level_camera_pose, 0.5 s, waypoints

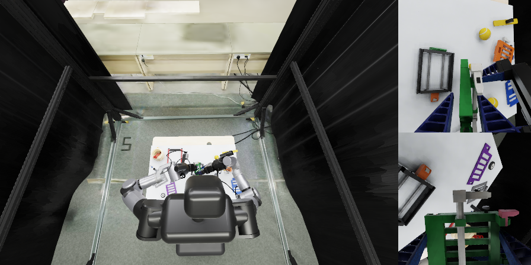R 7 1281 249, -76 62 -19, -43 -70 -57, 92. L -20 1248 277, 49 80 33, 86 -51 -4, 33. Camera 1440, 1 91 42, 100 -1 0
R502820312424562481457430443092 L495812319549580533586449496033

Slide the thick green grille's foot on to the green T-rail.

R502820312424562481457430443051 L495812319549581533586449496000
